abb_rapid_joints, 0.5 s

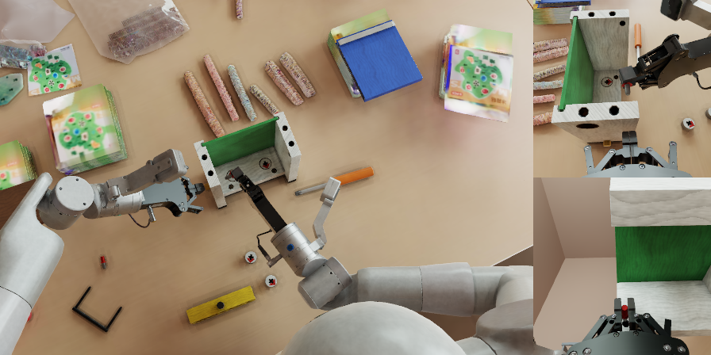R joints 13 26 -72 -103 119 -51 12, 418 23 171, 95 32 0, 1 -3 -100, 7. L joints -78 55 103 -88 -53 3 -47, 420 105 163, 3 -77 -64, -100 -5 1, 0. Camera 130 64 1126, 27 -9 -96, -32 -95 0
T_ROB_R: MoveAbsJ [12.6,26.3,-72.5,-102.5,119.0,-50.8,12.3], vmax, fine, tool0;
T_ROB_R: g_MoveTo 6.9;
T_ROB_L: MoveAbsJ [-78.1,54.7,103.3,-87.6,-53.5,2.8,-47.3], vmax, fine, tool0;
T_ROB_L: g_MoveTo 0.0;

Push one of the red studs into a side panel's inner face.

T_ROB_R: MoveAbsJ [11.8,24.0,-72.1,-101.6,118.1,-52.4,11.2], vmax, fine, tool0;
T_ROB_R: g_MoveTo 0.0;
T_ROB_L: MoveAbsJ [-78.1,54.5,103.3,-87.8,-53.6,3.2,-46.9], vmax, fine, tool0;
